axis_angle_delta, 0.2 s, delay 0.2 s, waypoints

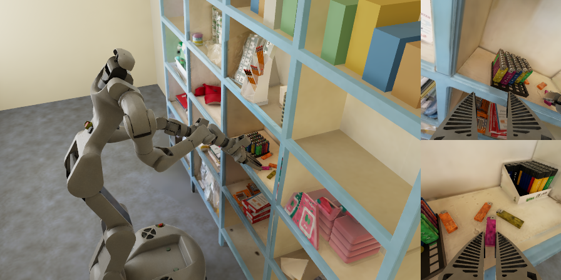R 640 -104 17, 71 -28 -64, -37 -93 0, 22. L 533 118 48, 86 -6 -51, 16 -92 37, 66. Base. Camera -183 -1477 1269, 30 77 -56, 93 -37 0

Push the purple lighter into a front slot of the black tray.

right position: 0.0 0.0 0.9; gripper: 1.4
left position: 0.5 -1.7 0.4; rotation: -0.91 0.39 -0.13 2.9; gripper: 6.8
base: -0.1 0.0 0.0
